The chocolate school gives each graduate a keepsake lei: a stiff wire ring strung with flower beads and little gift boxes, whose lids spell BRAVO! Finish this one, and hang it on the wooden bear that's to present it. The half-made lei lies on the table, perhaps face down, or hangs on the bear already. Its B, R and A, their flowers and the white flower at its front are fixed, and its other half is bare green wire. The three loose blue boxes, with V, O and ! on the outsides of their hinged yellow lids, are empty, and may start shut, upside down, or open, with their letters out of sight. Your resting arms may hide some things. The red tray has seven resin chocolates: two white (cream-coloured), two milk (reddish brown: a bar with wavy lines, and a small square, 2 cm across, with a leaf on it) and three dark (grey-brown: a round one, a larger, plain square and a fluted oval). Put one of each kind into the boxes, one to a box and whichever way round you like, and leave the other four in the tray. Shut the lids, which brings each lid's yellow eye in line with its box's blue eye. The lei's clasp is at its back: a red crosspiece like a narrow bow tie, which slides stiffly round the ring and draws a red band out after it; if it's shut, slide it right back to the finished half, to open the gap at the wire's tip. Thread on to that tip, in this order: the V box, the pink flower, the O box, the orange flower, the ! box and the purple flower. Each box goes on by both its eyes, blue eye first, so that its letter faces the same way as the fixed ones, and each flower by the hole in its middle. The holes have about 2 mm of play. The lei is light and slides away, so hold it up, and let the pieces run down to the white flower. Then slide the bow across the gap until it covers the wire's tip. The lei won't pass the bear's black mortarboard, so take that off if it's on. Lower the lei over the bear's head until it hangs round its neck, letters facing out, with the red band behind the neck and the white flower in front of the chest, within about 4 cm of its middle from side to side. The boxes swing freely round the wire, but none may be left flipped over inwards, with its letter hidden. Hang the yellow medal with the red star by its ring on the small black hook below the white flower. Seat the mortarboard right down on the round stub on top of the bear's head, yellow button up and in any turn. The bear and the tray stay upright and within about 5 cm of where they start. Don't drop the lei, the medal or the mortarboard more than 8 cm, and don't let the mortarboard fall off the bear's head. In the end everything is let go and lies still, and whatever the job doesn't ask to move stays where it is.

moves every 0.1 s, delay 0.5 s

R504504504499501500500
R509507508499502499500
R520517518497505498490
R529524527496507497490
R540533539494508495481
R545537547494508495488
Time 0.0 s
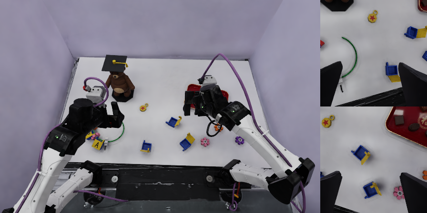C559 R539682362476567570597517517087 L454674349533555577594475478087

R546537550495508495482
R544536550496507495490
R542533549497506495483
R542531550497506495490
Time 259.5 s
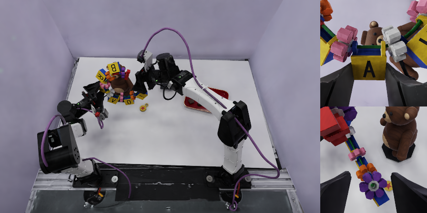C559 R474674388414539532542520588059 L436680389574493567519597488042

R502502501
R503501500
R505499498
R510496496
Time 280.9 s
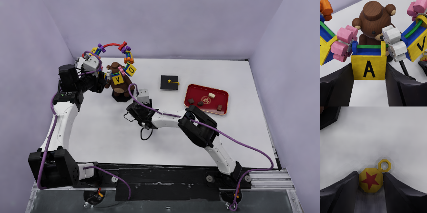C559 R482732386488554583599497516035 L436675395538540583589509454042

R482413493529460510490 L499522514506499501490
R480411501528467513490 L499519514506499501490
R480414505527474515490 L499517515507499501490
R480424510523484514490 L498518513506499501490
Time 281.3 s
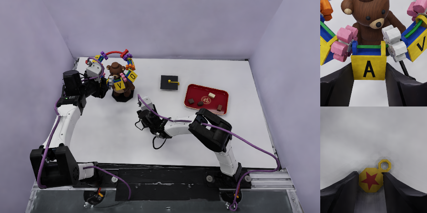C559 R485731375463553577586488550035 L436686394539544581588507454042

R483435512520491513490 L497518511506499501490
R486439515517497513490 L497515508507499501490
R489441517516500513490 L497512506508499501490
R490441519515502514490 L497509505511499501490
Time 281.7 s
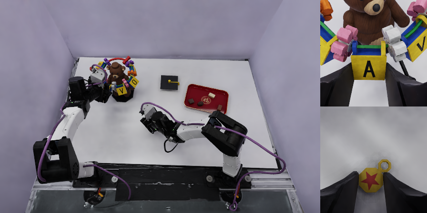C559 R486725369440548564565483574035 L437695395540544580588507453042

R490441519515503514490 L497507505514499501490
R491444518514503514490 L497505506516499500490
R491454515511502511490 L498505506516499500490
R493469512508502508490 L498504506513499499490
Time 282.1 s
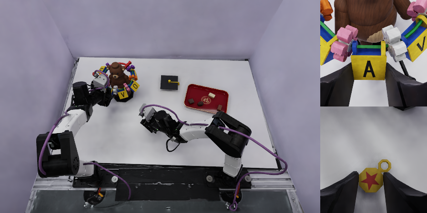C559 R484722367432545558556480581035 L437704395540544580588506453042

R495483509504502505490 L499502505510500499490
R496491505502502503490 L499499504507500498490
R497497502 L499498503504500498490
L499497502503500498490
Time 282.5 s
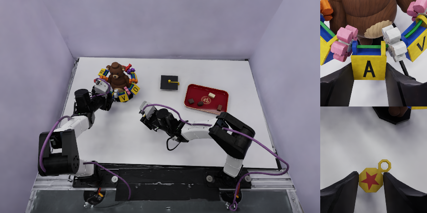C559 R482714369429536561557478579035 L437709394539537584588512454042

R499503499 L499497502502500498490
R499505498 L499497502502500498490
R499505498 L499497503502500498490
R499505499 L499497503
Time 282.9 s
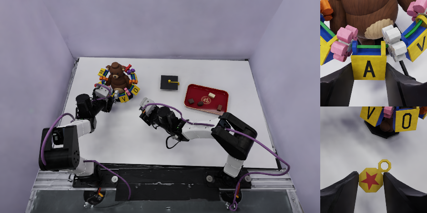C559 R481707372428528564559476577035 L437710394539530587588516455042

R500505499 L498497502
R500505500 L498497501
R501506499 L498498501
R500506499 L498499501
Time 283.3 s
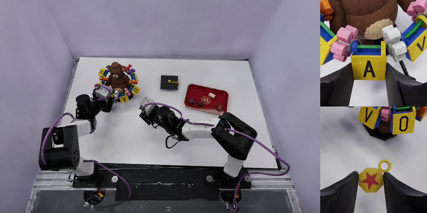C559 R481706373429527565560476576035 L437710394539529587588516455042

R500505499
R500505499
R501503499
R501502499
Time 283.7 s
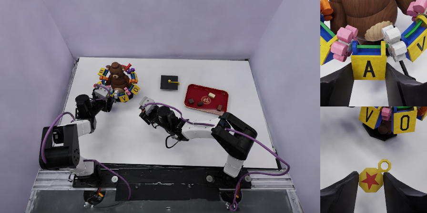C559 R481706373428527565560476576035 L437710395540528587588515455042

hold
hold
hold
L499500500500499500514
